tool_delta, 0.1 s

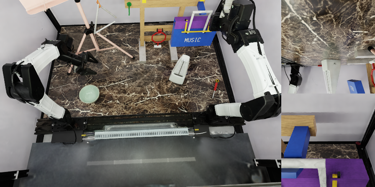R 343 525 605, -3 41 91, 100 2 2, 25. L -264 748 472, 74 68 1, -2 -1 100, 70. Camera 878, -1 92 38, 100 1 0

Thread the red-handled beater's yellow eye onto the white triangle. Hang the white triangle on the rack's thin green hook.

R488498493500494499501 L500500500500500500499
